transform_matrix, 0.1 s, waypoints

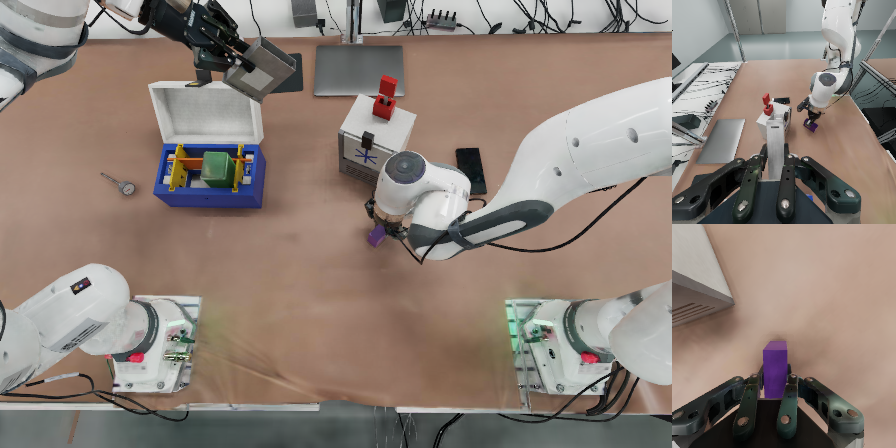R 260 -79 48, -3 1 -100, -70 -71 1, 31. L 464 205 450, -1 -71 -71, -100 1 0, 25. Camera -16 32 933, 31 2 -95, 0 -100 -2
right matrix: 0.713 -0.700 -0.031 0.260 -0.700 -0.714 0.015 -0.079 -0.032 0.011 -0.999 0.048; gripper: 0.031
left matrix: -0.008 -1.000 -0.007 0.464 -0.708 0.010 -0.706 0.205 0.706 -0.001 -0.708 0.450; gripper: 0.025

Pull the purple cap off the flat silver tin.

right matrix: 0.704 -0.711 -0.004 0.263 -0.711 -0.704 -0.006 -0.088 0.001 0.007 -1.000 0.043; gripper: 0.001
left matrix: 0.001 -1.000 -0.004 0.465 -0.707 0.002 -0.708 0.206 0.708 0.004 -0.707 0.450; gripper: 0.000
